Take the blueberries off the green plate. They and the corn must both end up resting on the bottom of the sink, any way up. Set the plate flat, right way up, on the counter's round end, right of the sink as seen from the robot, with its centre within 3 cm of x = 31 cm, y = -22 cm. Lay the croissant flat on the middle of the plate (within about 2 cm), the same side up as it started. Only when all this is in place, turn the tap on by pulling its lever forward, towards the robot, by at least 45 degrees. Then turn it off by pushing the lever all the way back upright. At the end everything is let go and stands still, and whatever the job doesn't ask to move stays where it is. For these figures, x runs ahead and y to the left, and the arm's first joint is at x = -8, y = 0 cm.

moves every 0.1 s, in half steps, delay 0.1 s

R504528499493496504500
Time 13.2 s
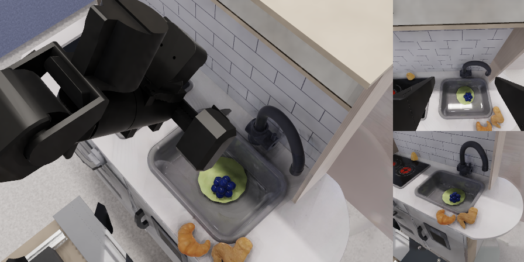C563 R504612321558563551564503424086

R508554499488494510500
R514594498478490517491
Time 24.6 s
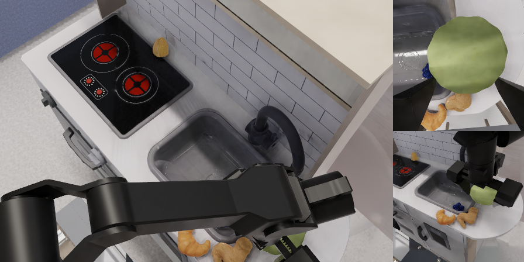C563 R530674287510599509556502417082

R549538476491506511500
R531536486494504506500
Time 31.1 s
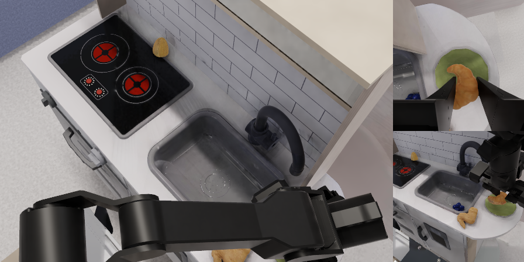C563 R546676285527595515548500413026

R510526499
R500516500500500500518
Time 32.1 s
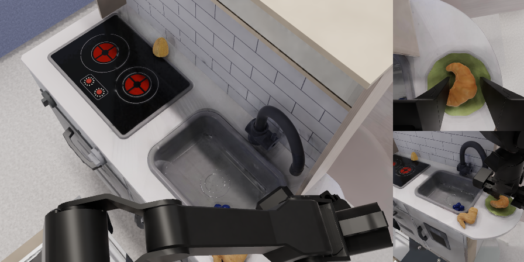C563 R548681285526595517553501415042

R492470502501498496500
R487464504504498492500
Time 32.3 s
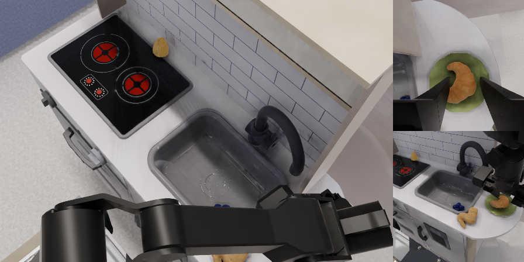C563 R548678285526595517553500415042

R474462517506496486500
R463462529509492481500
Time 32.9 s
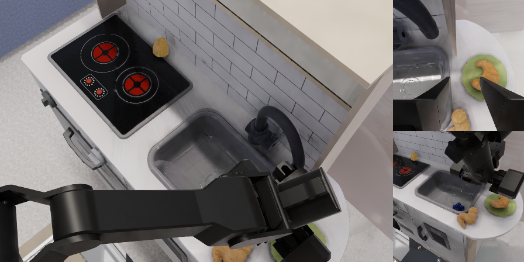C563 R535669297540588527558499418042

R420498613510494491500
R423500615508494491500
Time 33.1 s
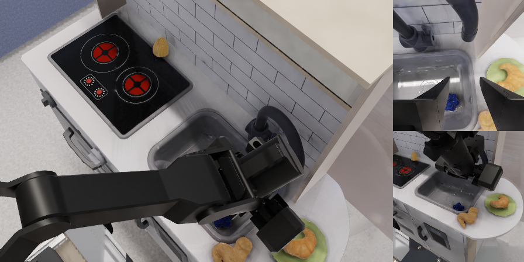C563 R527669309543585532560500420042

R425498616506496494505
R428496617505498494505
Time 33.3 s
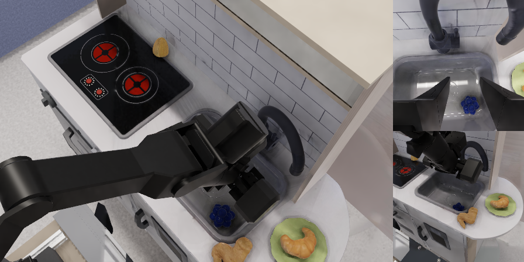C563 R520668320545583534561500421043

R429498619505496496506
R430498618505496496500
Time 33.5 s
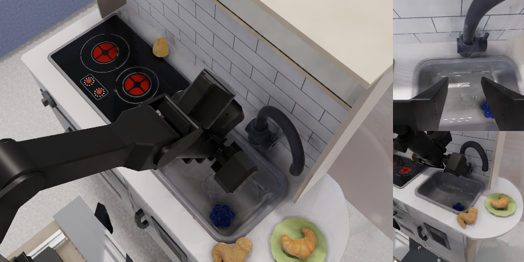C563 R513668332546582535562499421047

R432500616
R430498618503498497500
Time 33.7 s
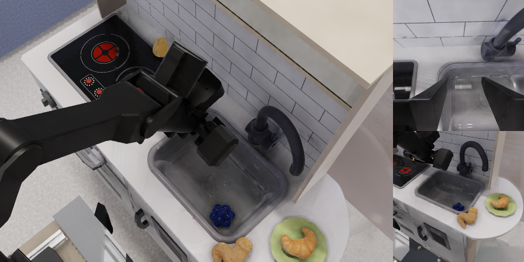C563 R506668344546581537563500422048

R429500619505496496506
R430500617505496496506
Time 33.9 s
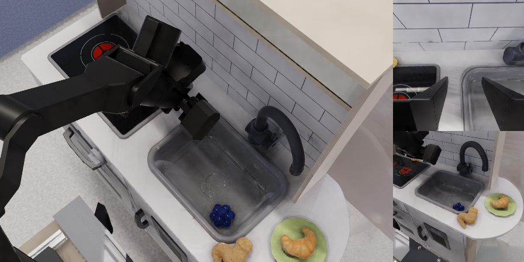C563 R499668356547580538564500423049

R432502616
R434502615501498502500
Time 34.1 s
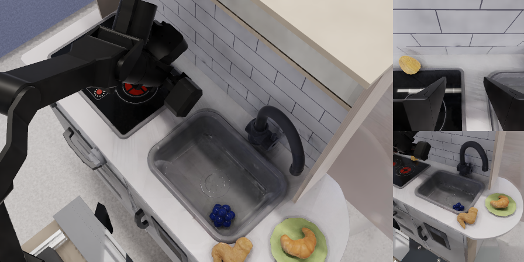C563 R492669368547579540565500424054

R447500603498496507500
R456500592495496510500
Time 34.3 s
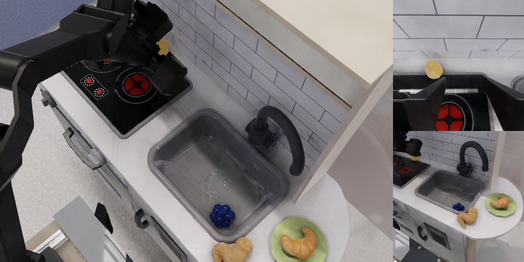C563 R486669379546579540566500424054

R475506567494498508500
R485514547496498508500
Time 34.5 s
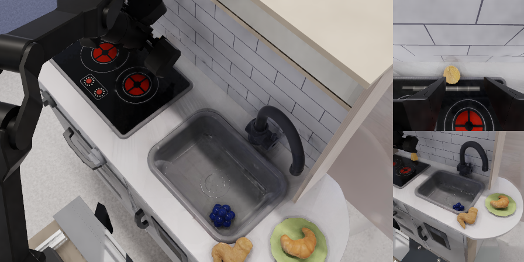C563 R482670387543581539566501425054

R494512521
R500502506
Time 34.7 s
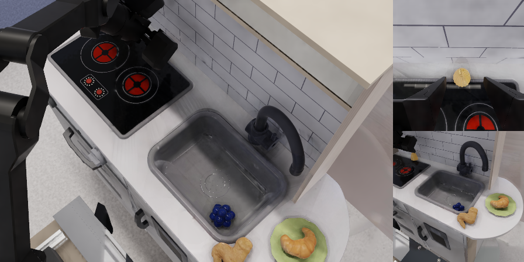C563 R481671391541583538567501425054

hold
hold
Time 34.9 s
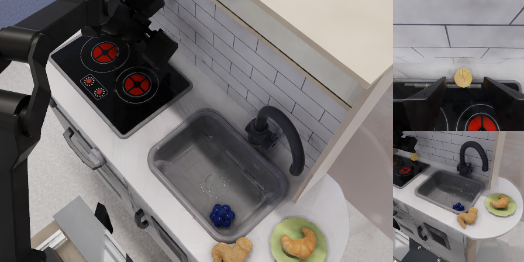C563 R481672391541583538567501426054

hold
R501516504
R504534505
R506540506
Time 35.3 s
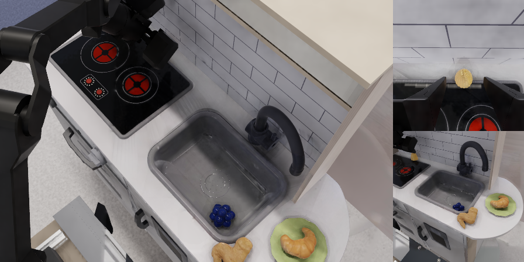C563 R481673392541583538567502425054

R506538506
R504528507
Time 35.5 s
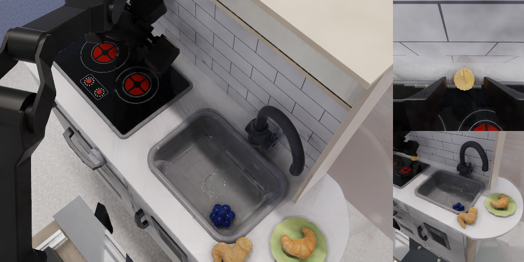C563 R482677392541583538566502425054

R504526505
R504516501498500501466
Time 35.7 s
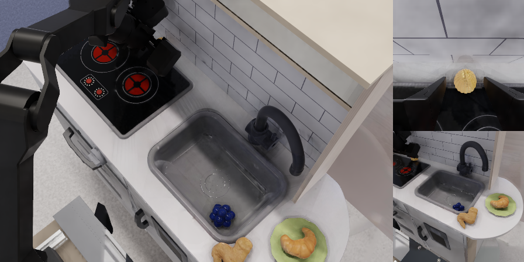C563 R482680393541583538566502425054

R502506499498500501466
R500500500500500500480
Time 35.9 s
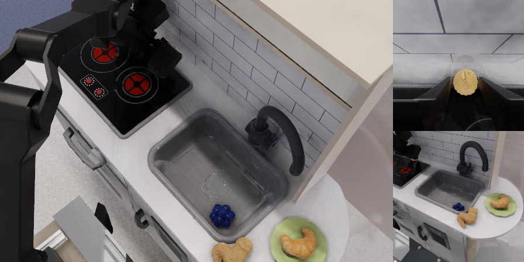C563 R482681393541583538566501425034

R501500502500500500494
R500502500500500500494
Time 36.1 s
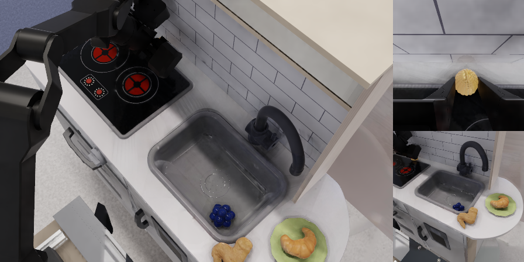C563 R482681393541583538566501425027

R500500500500500500494
R502500499500500500504
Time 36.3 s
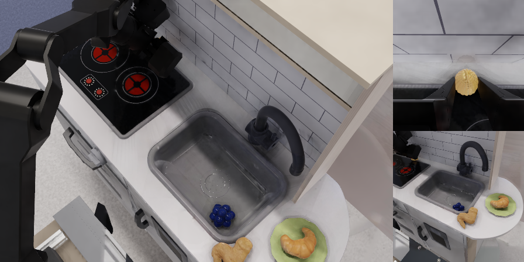C563 R483681393541583538566501425027

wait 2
R498482494
R499464492
R512464465499502503500
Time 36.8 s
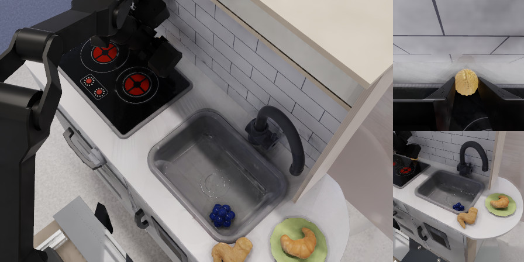C563 R482679393541583537566501425027

R527472441497506505500
R544488406494510508500
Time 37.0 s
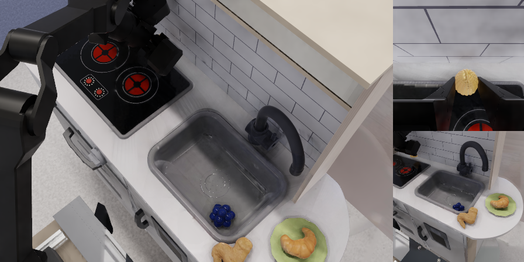C563 R484676389540584537566502425027

R553492389492512509500
R558498377493512511500
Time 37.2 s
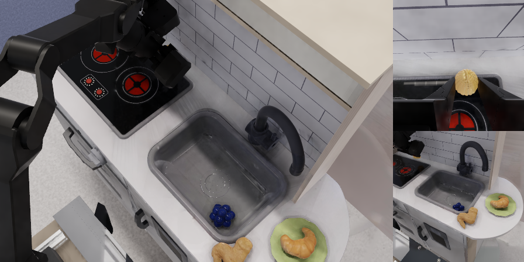C563 R488674379539586533563502422027

R558500379495512510500
R558508379493512511500
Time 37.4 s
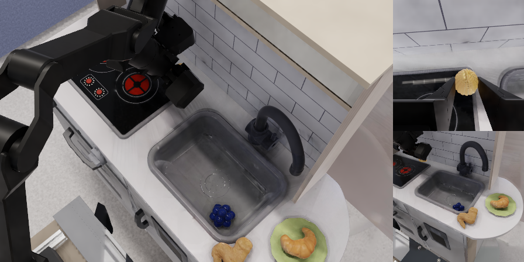C563 R494673367537588530559502419027

R560512378493512511500
R557526381493512511500
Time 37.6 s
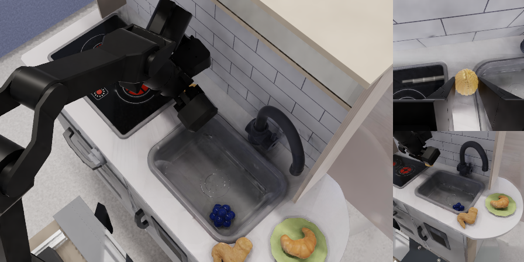C563 R500674355535590526555503417027

R554540380491512511500
R549556390491510511500
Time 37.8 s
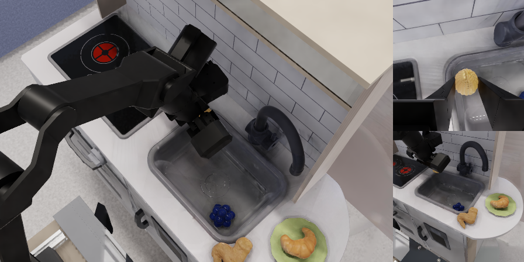C563 R506677342533592522551503414027

R546564400490510509500
R536562421492508507500
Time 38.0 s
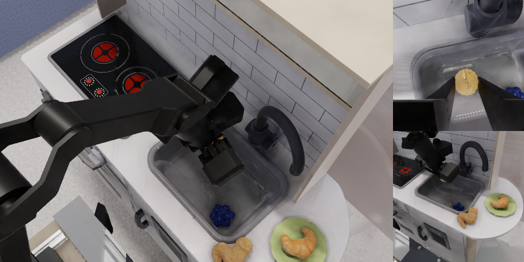C563 R511682331530594518548502412027

R527560439494506506500
R513550469
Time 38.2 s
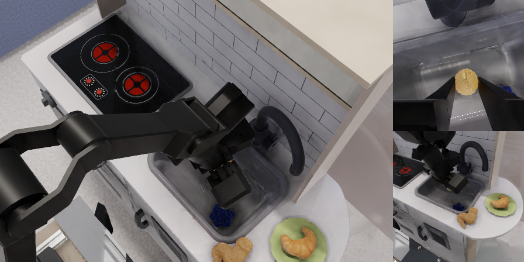C563 R514688324528595515545501411027

R507542487
R500524500500500500518
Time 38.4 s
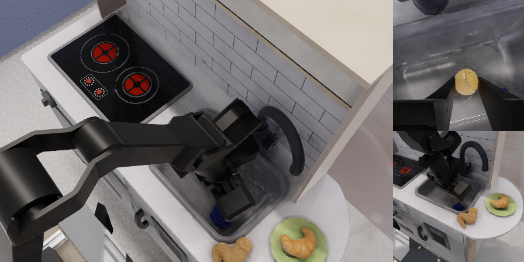C563 R515693321527595514545500411027

R499510498500500500518
R498502501500500500511
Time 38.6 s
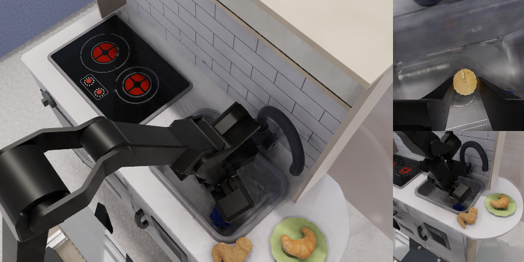C563 R515695321527595514545500411040

hold
hold
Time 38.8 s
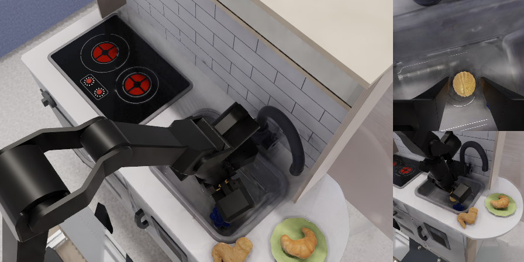C563 R515695321527595514545500411044

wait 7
R502474499503498495500
R503450501505498490500
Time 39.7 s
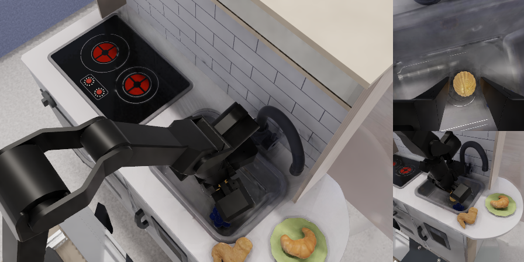C563 R515695321528595515545501411044

R516432505518492465500
R531428511532486442500
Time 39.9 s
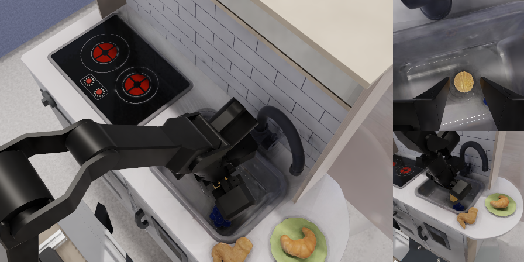C563 R516689321533593518546501411044

R540426513539484431495
R540424515542486432495
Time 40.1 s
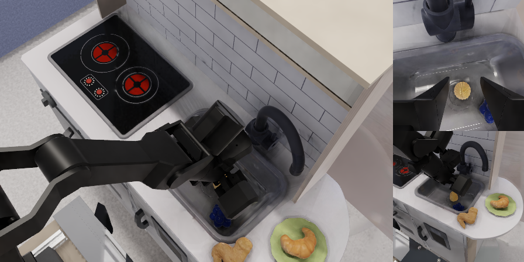C563 R519682323551581531551501414043

R536430516541486437490
R532436515540486441490
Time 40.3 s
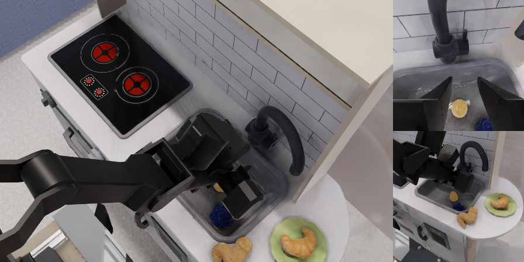C563 R523675325565562544555501417036

R530456516530488457495
R528472516520492471496
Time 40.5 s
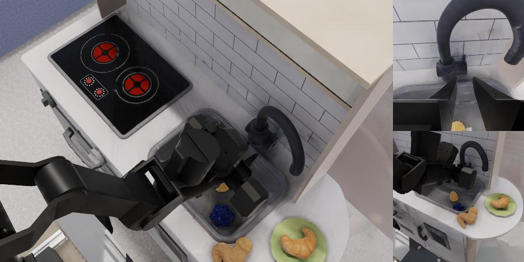C563 R527669326573541554559501420025

R518486511510496486490
R507494502503500495494
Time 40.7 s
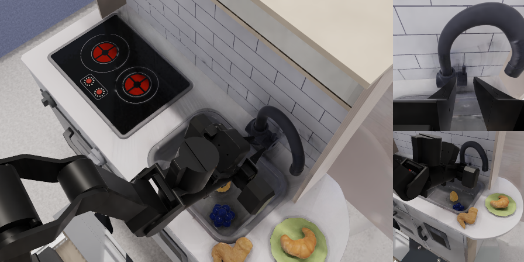C563 R529667328575532558561501421018

R501500497500500500505
hold
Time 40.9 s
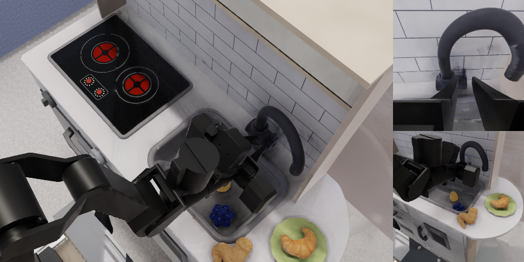C563 R530667328575531559562501421019

hold
hold
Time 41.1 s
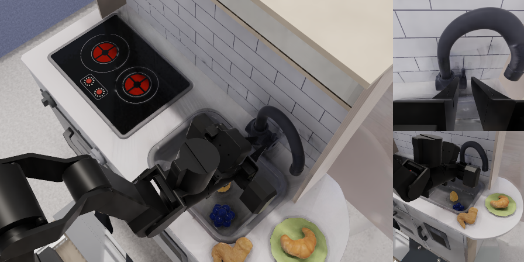C563 R530667328575531559562501421017

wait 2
R512504511
R526510521
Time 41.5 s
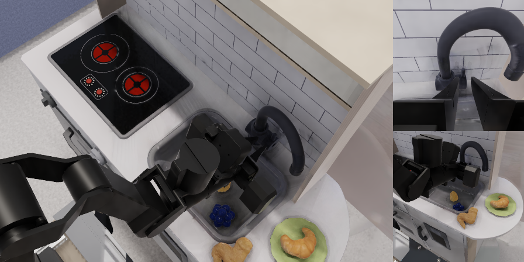C563 R530667328575531559562501421017

R533508523
R528508523
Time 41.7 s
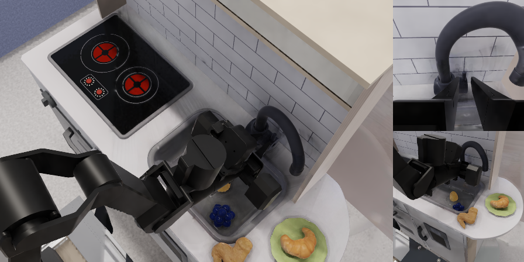C563 R533668330574531559562501422017

R522506516
R517506514
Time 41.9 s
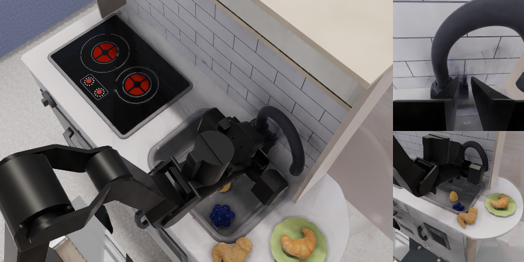C563 R536669332574531559562501422017

R511502507500500500495
R505502503500500500495
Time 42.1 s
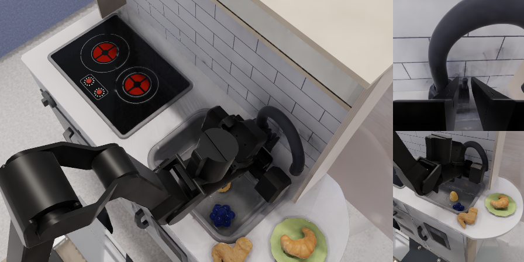C563 R537670333574531559562501422016

R503500501499502498495
R502500499499502498495
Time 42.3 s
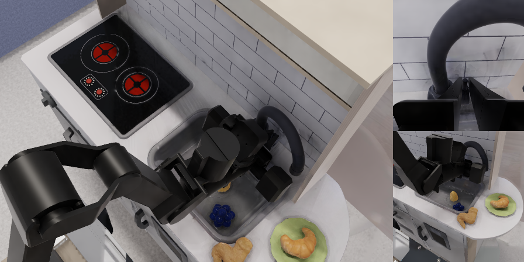C563 R537670334574532559562501422010

R500500500500500500495
R501500502500500500495
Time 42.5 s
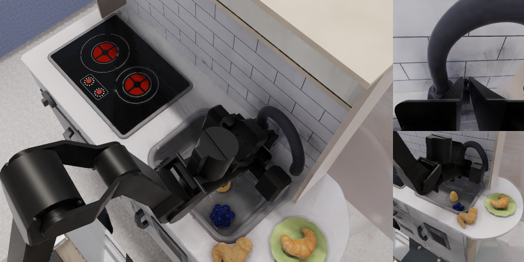C563 R537670334575531558562500421006

R502500499500500500495
R499498498500500500495
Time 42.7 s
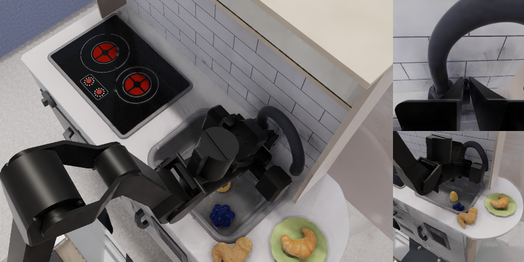C563 R537670334575531559562500421006

R494500495500500500508
R488502489
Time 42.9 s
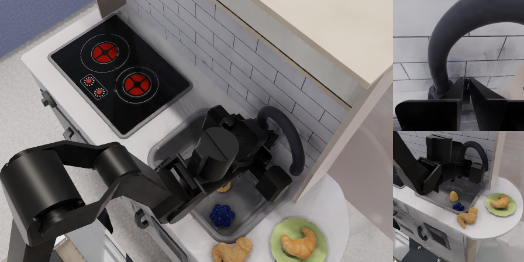C563 R537670334575531559562500421006

R487504485
R484508484
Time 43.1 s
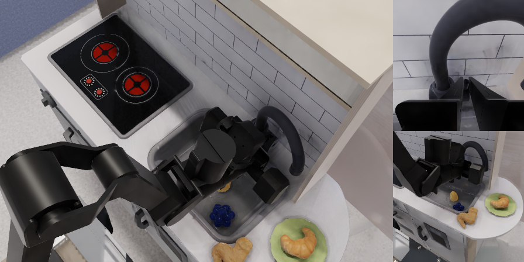C563 R536670332575531559562500421006

R482514483
R484518484
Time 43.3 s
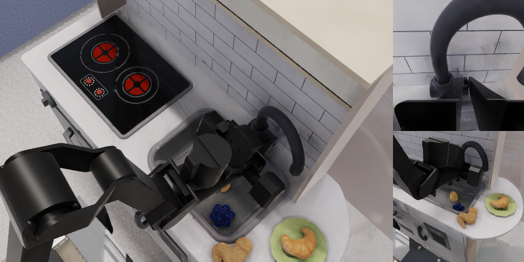C563 R534671331575531559562500421007

R488518489
R494514494
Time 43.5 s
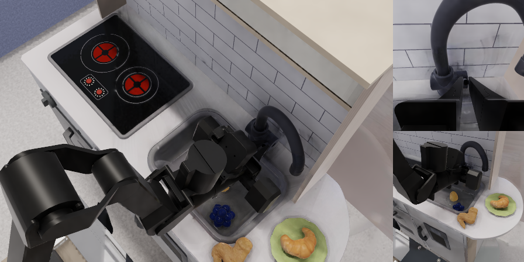C563 R533673330575531559562501421007

R496510495
R497508497
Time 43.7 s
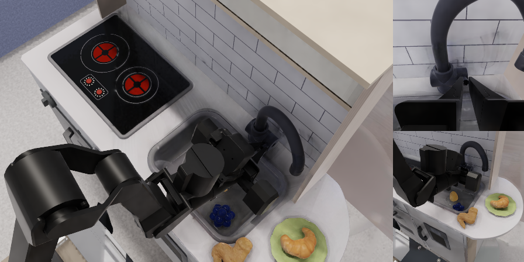C563 R532674329575531559562501421006

R497504499
hold
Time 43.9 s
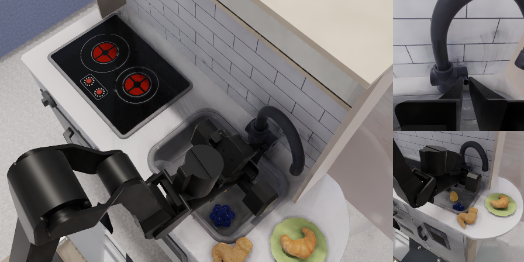C563 R532674329575531559562501421006

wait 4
R500500500
R501496502
R506488505
